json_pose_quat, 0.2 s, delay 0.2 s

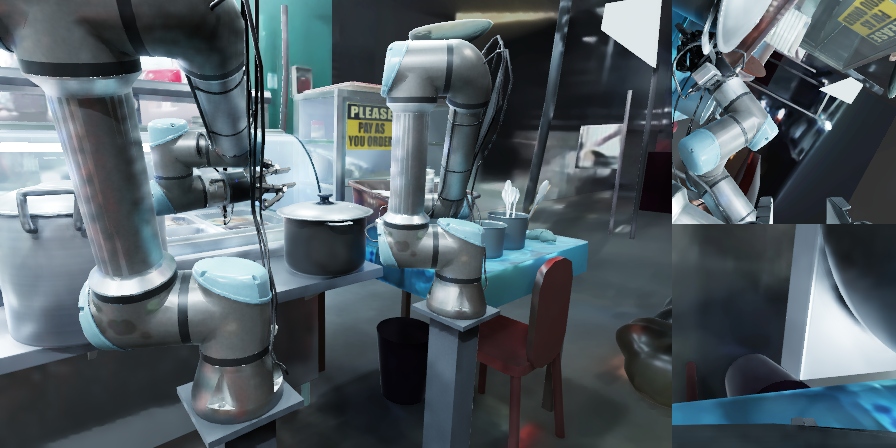R 371 -431 68, 40 -23 -89, 92 8 39, 0. L 277 37 351, -3 -99 10, 47 8 88, 36. Camera -565 521 429, 78 -59 -20, -60 -80 0
{"right": {"position": [0.371, -0.431, 0.068], "rotation": [0.231, 0.674, 0.699, 0.058], "gripper": 0.000}, "left": {"position": [0.277, 0.037, 0.351], "rotation": [0.718, 0.652, 0.152, -0.187], "gripper": 0.036}}

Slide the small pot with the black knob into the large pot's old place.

{"right": {"position": [0.442, -0.432, 0.050], "rotation": [0.342, 0.652, 0.637, 0.230]}, "left": {"position": [0.297, -0.081, 0.257], "rotation": [0.673, 0.708, 0.209, 0.045]}}
